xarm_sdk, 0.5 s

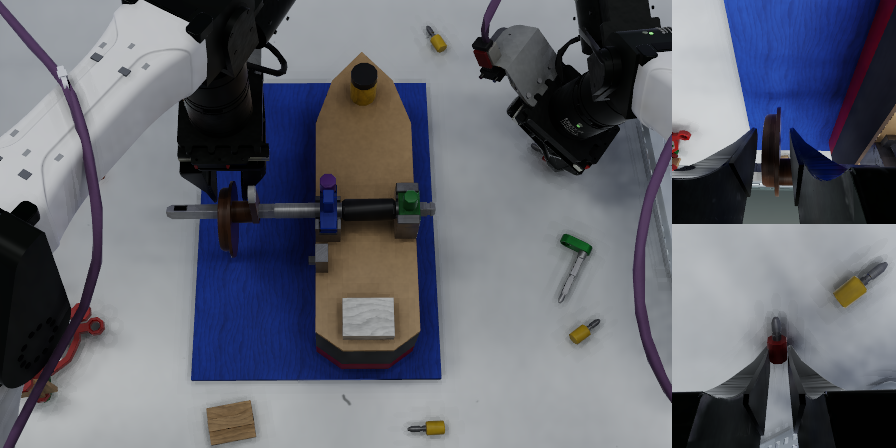R 426 -236 17, 22 25 -94, 81 -58 4, 14. L 347 108 98, 5 2 -100, 4 -100 -1, 25. Camera 4 4 860, 37 0 -93, 2 -100 1
right.set_servo_cartesian([426.3, -236.0, 17.0, 177.5, -19.3, 55.4])
right.set_gripper_position(146)
left.set_servo_cartesian([347.3, 107.7, 97.6, -179.1, -2.8, 2.1])
left.set_gripper_position(252)

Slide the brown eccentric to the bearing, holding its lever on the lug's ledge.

right.set_servo_cartesian([426.1, -236.1, 17.0, 177.6, -19.2, 55.4])
right.set_gripper_position(0)
left.set_servo_cartesian([344.8, 108.2, 94.9, -179.2, -2.2, 1.6])
left.set_gripper_position(202)
